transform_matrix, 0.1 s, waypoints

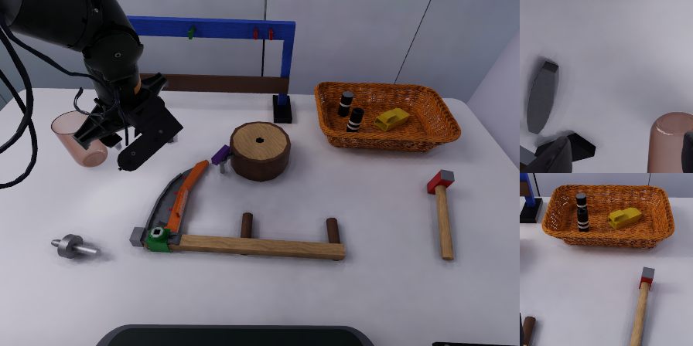R 109 -299 274, 87 -1 -50, 0 -100 2, 100. L 361 196 107, 35 25 -90, -80 58 -14, 63. Camera -19 -18 439, 65 -3 -76, 0 -100 3
right matrix: 0.496 0.003 0.869 0.109 0.022 -1.000 -0.010 -0.299 0.868 0.024 -0.496 0.274; gripper: 0.100
left matrix: -0.491 -0.799 0.346 0.361 -0.773 0.583 0.250 0.196 -0.402 -0.144 -0.904 0.107; gripper: 0.063

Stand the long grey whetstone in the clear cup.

left matrix: -0.701 -0.584 0.409 0.409 -0.530 0.810 0.250 0.170 -0.477 -0.041 -0.878 0.077
